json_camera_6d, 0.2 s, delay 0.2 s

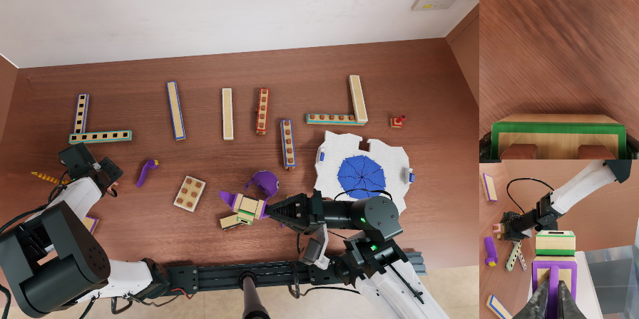R 65 106 519, -100 -4 -1, 3 -47 -88, 5. L -422 52 795, -38 -3 93, 67 -70 25, 63. Camera 786, 0 -32 -95
{"right": {"position": [0.065, 0.106, 0.519], "rotation": [-0.030, 0.880, -0.475, 0.028, -0.474, -0.880], "gripper": 0.005}, "left": {"position": [-0.422, 0.052, 0.795], "rotation": [-0.644, -0.711, -0.283, 0.665, -0.703, 0.251], "gripper": 0.063}}

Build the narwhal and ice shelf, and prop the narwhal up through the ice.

{"right": {"position": [0.065, 0.106, 0.519], "rotation": [-0.031, 0.880, -0.475, 0.028, -0.474, -0.880], "gripper": 0.000}, "left": {"position": [-0.423, 0.049, 0.791], "rotation": [-0.644, -0.707, -0.292, 0.663, -0.706, 0.250], "gripper": 0.022}}
